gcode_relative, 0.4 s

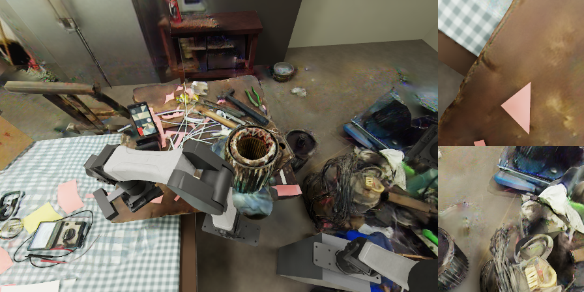R 310 -308 211, 70 -27 -66, -36 -93 1, 46. L 42 464 96, -1 -1 -100, 55 84 -1, 49. Camera -122 191 728, 51 15 -84, 27 -96 -1

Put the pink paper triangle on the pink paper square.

T2 G91 G1 X-8.7 Y9.6 Z-18.1 A0.2 B0.0 C0.0 S50.3
